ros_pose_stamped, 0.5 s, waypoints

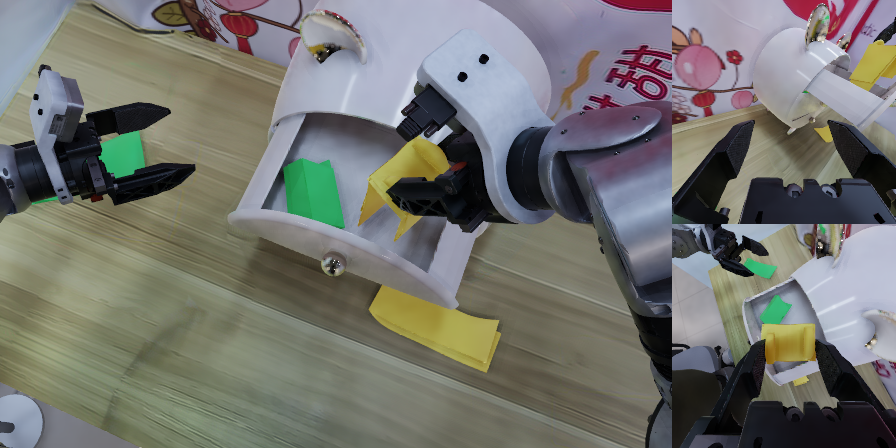R 317 36 280, 12 61 -78, 92 -37 -15, 49. L 311 269 174, 70 -69 -20, -63 -72 30, 82. Camera 110 16 711, 32 13 -94, 39 -92 0
right_pose: {position: {x: 0.3168, y: 0.0359, z: 0.2803}, orientation: {x: -0.795, y: -0.508, z: -0.227, w: 0.242}}
right_gripper: {position: 0.0494}
left_pose: {position: {x: 0.3113, y: 0.2692, z: 0.1744}, orientation: {x: 0.754, y: -0.181, z: 0.540, w: 0.328}}
left_gripper: {position: 0.0816}

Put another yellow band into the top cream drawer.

right_pose: {position: {x: 0.3116, y: 0.0381, z: 0.2323}, orientation: {x: -0.808, y: -0.492, z: -0.228, w: 0.232}}
right_gripper: {position: 0.0622}
left_pose: {position: {x: 0.3111, y: 0.2696, z: 0.1748}, orientation: {x: 0.754, y: -0.182, z: 0.539, w: 0.328}}
left_gripper: {position: 0.0818}
